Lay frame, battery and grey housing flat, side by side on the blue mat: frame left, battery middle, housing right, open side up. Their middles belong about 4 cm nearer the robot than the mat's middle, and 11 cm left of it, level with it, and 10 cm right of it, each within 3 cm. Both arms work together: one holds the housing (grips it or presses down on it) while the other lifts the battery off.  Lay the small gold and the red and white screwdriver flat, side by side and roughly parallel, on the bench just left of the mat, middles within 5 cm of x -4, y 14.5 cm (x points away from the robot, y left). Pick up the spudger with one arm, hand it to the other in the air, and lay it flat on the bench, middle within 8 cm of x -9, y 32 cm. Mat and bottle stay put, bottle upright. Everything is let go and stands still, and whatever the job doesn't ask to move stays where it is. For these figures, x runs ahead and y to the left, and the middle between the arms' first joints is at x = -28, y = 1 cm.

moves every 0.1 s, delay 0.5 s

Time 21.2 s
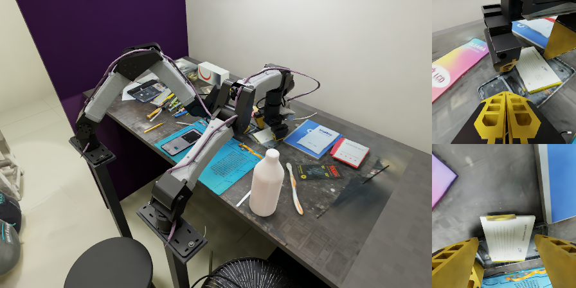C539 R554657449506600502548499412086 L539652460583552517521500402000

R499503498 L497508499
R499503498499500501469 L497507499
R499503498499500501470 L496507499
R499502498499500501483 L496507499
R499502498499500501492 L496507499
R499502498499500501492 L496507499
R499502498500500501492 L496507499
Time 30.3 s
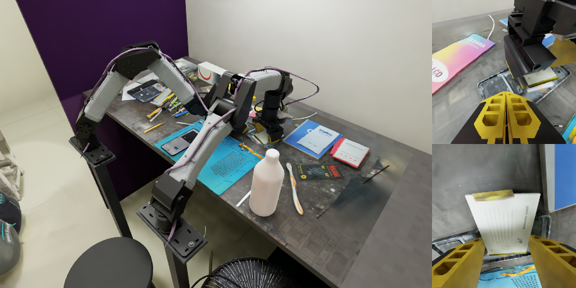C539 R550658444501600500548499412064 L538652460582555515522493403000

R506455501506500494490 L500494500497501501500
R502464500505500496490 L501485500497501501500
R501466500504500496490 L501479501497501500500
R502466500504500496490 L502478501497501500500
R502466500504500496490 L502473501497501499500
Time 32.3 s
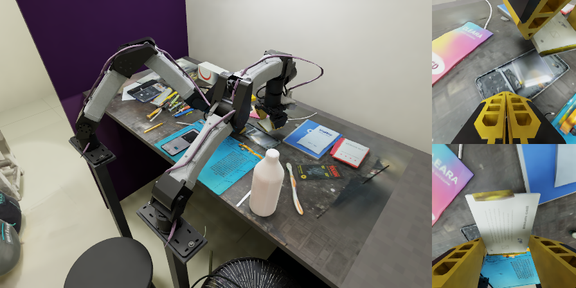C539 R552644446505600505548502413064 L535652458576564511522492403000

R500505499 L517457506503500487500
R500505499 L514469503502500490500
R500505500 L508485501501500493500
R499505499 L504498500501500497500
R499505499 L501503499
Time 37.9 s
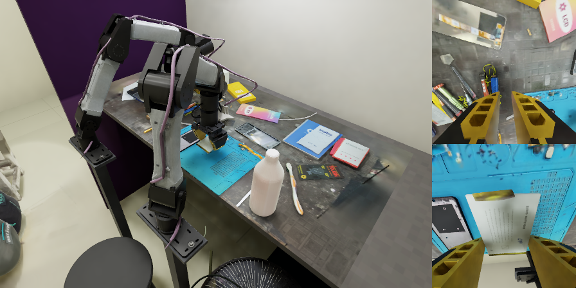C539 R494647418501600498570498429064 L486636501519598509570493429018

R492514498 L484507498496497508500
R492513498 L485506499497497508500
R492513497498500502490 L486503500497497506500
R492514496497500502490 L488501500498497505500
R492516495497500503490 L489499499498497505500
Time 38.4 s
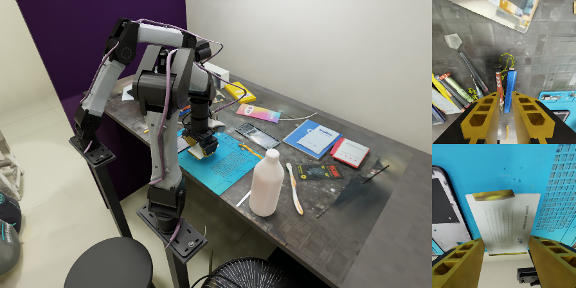C539 R488652415500600497571498430064 L479643503505600503574498432018

R492517495496500503490 L490497498498498504500
R492516494496500503490 L490497498498498504500
R493514494496500503490 L490497497498498504500
R493512494496500503490 L491498498498498504500
R493511493495500502490 L494498498499499503500
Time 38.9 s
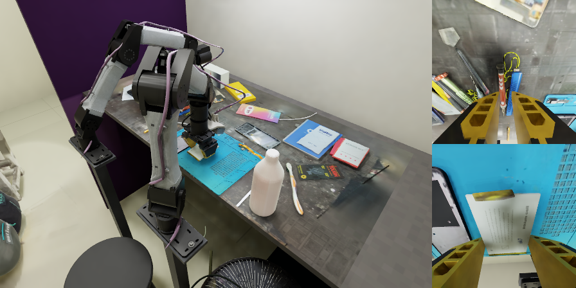C539 R488653416500600500571500430064 L478646504503600502574499433018

R493511493495501502490 L497499499
R492511493495501503490 L498500499
R493509494496501503490
R495506496497501502490
R497502498
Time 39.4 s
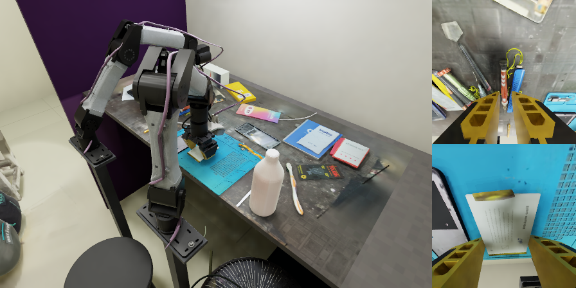C539 R488655417500600500571500430064 L476645503500600501576501435018

hold
hold
hold
hold
R500500499500499500516
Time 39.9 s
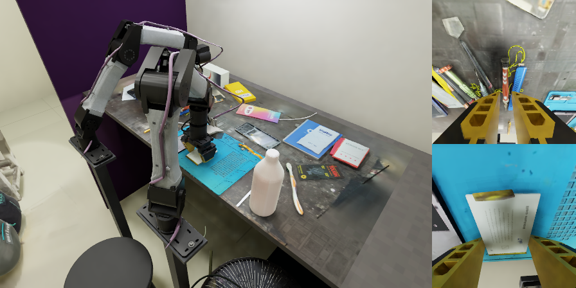C539 R487657415498600497571499430064 L475645503498600501576502435018

R500500499500499500516
R500500499500499500512
hold
hold
hold
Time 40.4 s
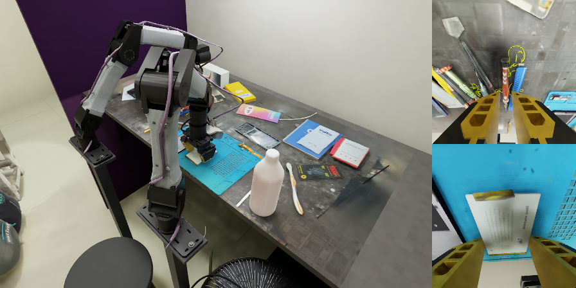C539 R487657415498600496571499429065 L475645503498600501576502435018

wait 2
R500486500
R500473500
R505461502500492500500
R510452509503484499500
R522459515504478499516
R530471515502474500516
R538483515501473500509
R540492516499471499500
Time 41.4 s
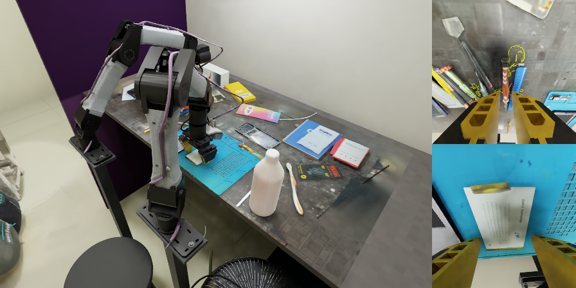C539 R486654414497600494572497430078 L475645503498600501576502435018

R540497517499469499500
R540496519500469499500
R542494520501469499500
R542494520501469499500
R542494519501469499500
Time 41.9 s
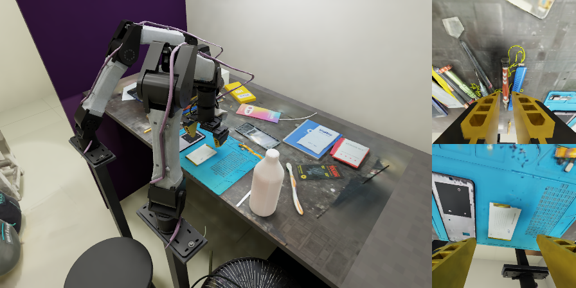C539 R497643421498600498588501453094 L475645503498600501576502435018

R541495518501469499500
R541496517500469499500
R541496517500469499500
R541496517500469499500
R540496516500469500500
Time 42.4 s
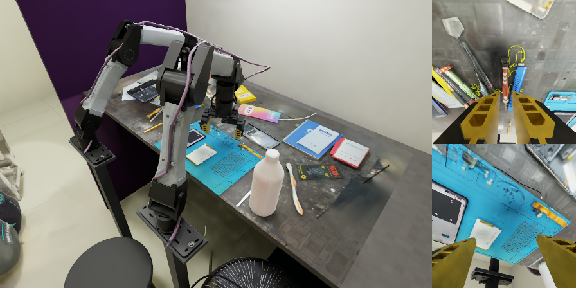C539 R513643429498600499599502487094 L475645503498600501576502435018

R540497515499469500500
R538497514499470500500
R526499506498478501500
R521502503498480501500
R519504501498482501500
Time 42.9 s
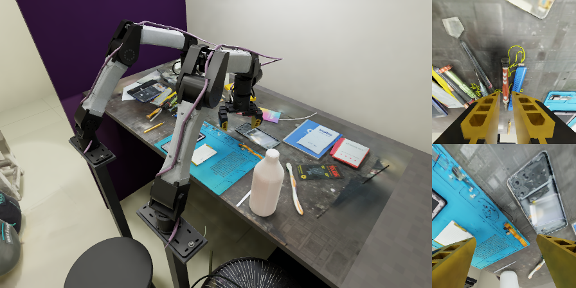C539 R528642437500600501598500519094 L475645503498600501576502435018

R521505505499483500500
R518506502499487500500
R513508499498489501500
R509509497498491501500
R509510498498492501500
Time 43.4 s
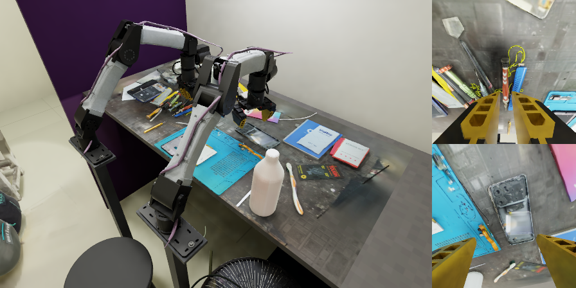C539 R540642444500600502588499548094 L475645503498600501576502435018

R509510498499493501500
R510510499499494501500
R510510499499494500500
R510509500500494500500
R508507499500496500500
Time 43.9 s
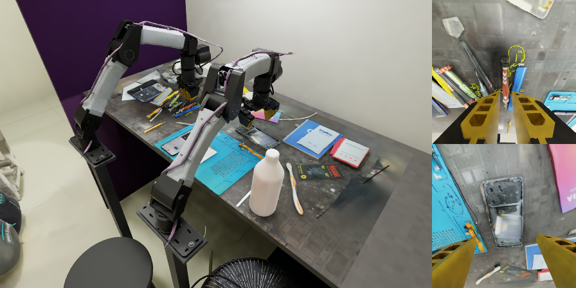C539 R545644446500600502579499561094 L475645503498600501576502435018

R508504499
R508503499
R508503499
R508503500
R507503500
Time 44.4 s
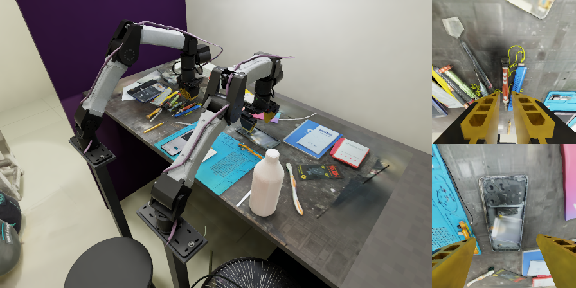C539 R546647446499600500573501568094 L475645503498600501576502435018

R506503500
R504501499
R502500501
hold
hold
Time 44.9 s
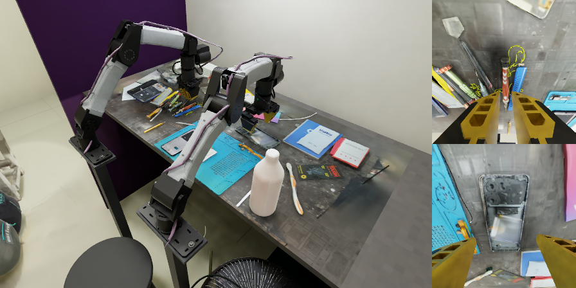C539 R548648446499600501572500569094 L475645503498600501576502435018

hold
hold
R496508499 L499509499
R494514498 L497515498
R493516496 L496517498
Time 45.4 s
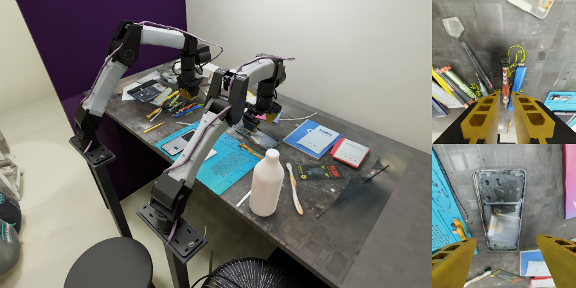C539 R549648446499600501573500569094 L475645503498600501576502435018

R497505500 L499514500
R502493506505501496500 L502509502
R502492506505501496500 L503508503
R501495504504501497500 L502508502
R499495503503500498500 L501506502
R499497503 L500507501
